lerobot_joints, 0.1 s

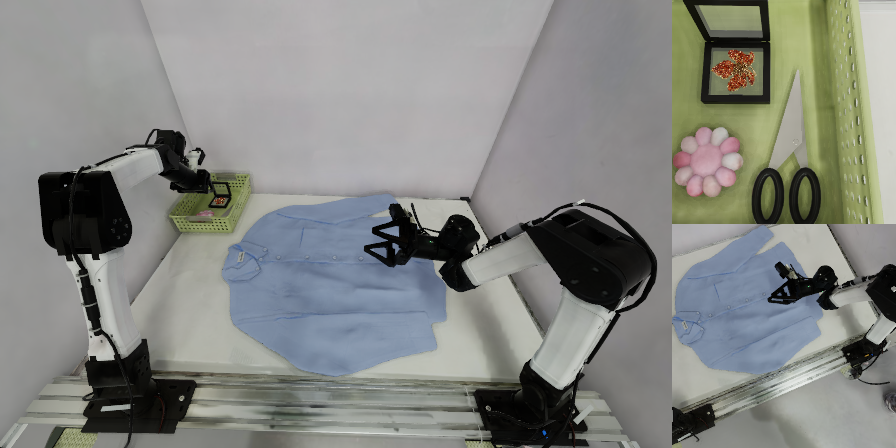R joints 28 103 39 74 -59 80, 281 -81 208, 4 99 9, -32 -8 95, 93. L joints 5 120 107 -39 6 4, 550 442 159, 62 -3 -78, -3 -100 2, 45. Camera -172 4 652, 75 1 -66, 2 -100 2
{"right_j1.pos": 28.2, "right_j2.pos": 102.6, "right_j3.pos": 38.7, "right_j4.pos": 74.1, "right_j5.pos": -58.8, "right_j6.pos": 80.4, "right_grip.pos": 99, "left_j1.pos": 5.3, "left_j2.pos": 119.5, "left_j3.pos": 106.8, "left_j4.pos": -38.8, "left_j5.pos": 6.1, "left_j6.pos": 4.3, "left_grip.pos": 49}

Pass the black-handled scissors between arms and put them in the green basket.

{"right_j1.pos": 28.2, "right_j2.pos": 102.6, "right_j3.pos": 38.7, "right_j4.pos": 74.1, "right_j5.pos": -58.8, "right_j6.pos": 80.4, "right_grip.pos": 100, "left_j1.pos": 5.8, "left_j2.pos": 120.4, "left_j3.pos": 107.7, "left_j4.pos": -38.4, "left_j5.pos": 4.9, "left_j6.pos": 3.9, "left_grip.pos": 49}
